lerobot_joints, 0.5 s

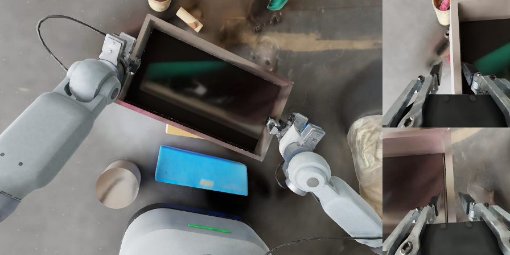R joints -25 51 -39 106 108 -16 75, 473 -134 229, 45 -6 -89, -14 -99 -1, 41. L joints 4 -24 56 -84 -90 36 -11, 559 396 238, 46 -7 -89, -17 -99 -1, 41. Camera 390 285 1029, -2 -16 -99, 23 -96 15
{"right_j1.pos": -24.7, "right_j2.pos": 50.7, "right_j3.pos": -39.2, "right_j4.pos": 106.1, "right_j5.pos": 108.1, "right_j6.pos": -16.2, "right_j7.pos": 74.7, "right_grip.pos": 41, "left_j1.pos": 3.6, "left_j2.pos": -23.8, "left_j3.pos": 55.5, "left_j4.pos": -84.0, "left_j5.pos": -89.8, "left_j6.pos": 36.0, "left_j7.pos": -11.1, "left_grip.pos": 41}

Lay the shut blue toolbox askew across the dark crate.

{"right_j1.pos": -17.5, "right_j2.pos": 39.2, "right_j3.pos": -39.4, "right_j4.pos": 122.8, "right_j5.pos": 119.7, "right_j6.pos": -30.5, "right_j7.pos": 72.6, "right_grip.pos": 55, "left_j1.pos": -6.5, "left_j2.pos": -8.2, "left_j3.pos": 63.1, "left_j4.pos": -100.7, "left_j5.pos": -60.9, "left_j6.pos": 36.9, "left_j7.pos": 18.2, "left_grip.pos": 66}
